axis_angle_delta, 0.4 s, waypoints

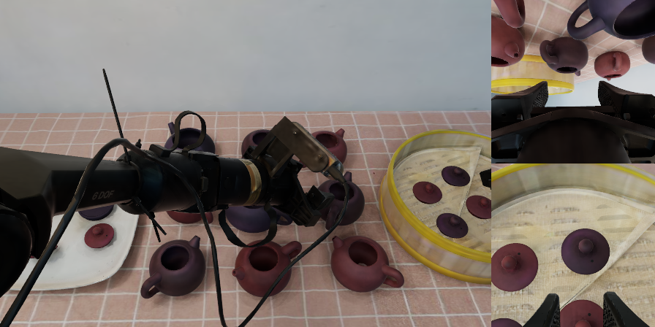R 410 -330 106, 61 21 -76, 32 -95 1, 24. L 402 -56 100, 45 -69 -57, 84 54 3, 64. Camera 17 33 554, 69 1 -73, 0 -100 -1

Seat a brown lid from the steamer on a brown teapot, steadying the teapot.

right position: 2.2 -0.2 -1.0; rotation: 0.28 -0.55 0.78 1.4
left position: 1.4 -3.0 -1.0; rotation: -0.61 -0.15 -0.78 3.6; gripper: 6.4
